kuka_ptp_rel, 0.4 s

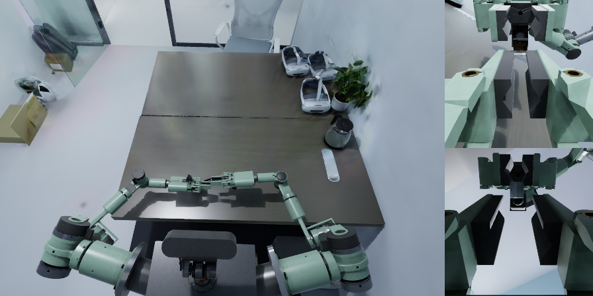R joints 122 -84 -99 -64 104 74 123, 428 4 137, -6 99 -10, -87 0 49, 21. L joints 65 83 -65 -74 -116 55 62, 414 34 111, 0 -100 0, -86 0 50, 9. Camera -124 -50 1249, 56 2 -83, 4 -100 1

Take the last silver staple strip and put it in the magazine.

R: PTP_REL {A1 0.30, A2 -0.42, A3 -0.17, A4 0.33, A5 -0.26, A6 -0.30, A7 -0.01}
R: GRIP(21.8)
L: GRIP(4.6)
